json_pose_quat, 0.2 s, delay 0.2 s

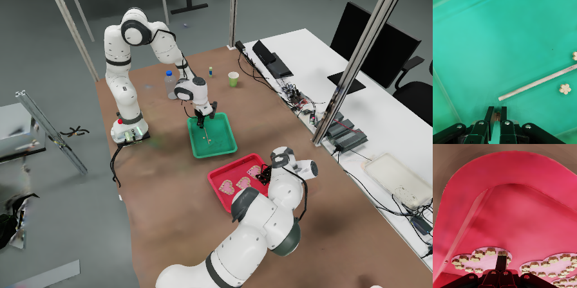R 525 -79 23, -39 52 -76, -80 -60 0, 0. L 381 391 19, 0 0 -100, -56 -83 0, 11. Camera 48 -609 1196, 24 56 -79, 92 -40 0
{"right": {"position": [0.525, -0.079, 0.023], "rotation": [0.155, -0.840, 0.420, 0.307], "gripper": 0.000}, "left": {"position": [0.381, 0.391, 0.019], "rotation": [0.000, -0.957, 0.291, 0.001], "gripper": 0.011}}

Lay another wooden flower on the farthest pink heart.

{"right": {"position": [0.523, -0.081, 0.018], "rotation": [0.153, -0.840, 0.421, 0.306]}, "left": {"position": [0.386, 0.368, 0.077], "rotation": [-0.006, -0.959, 0.283, -0.018], "gripper": 0.000}}
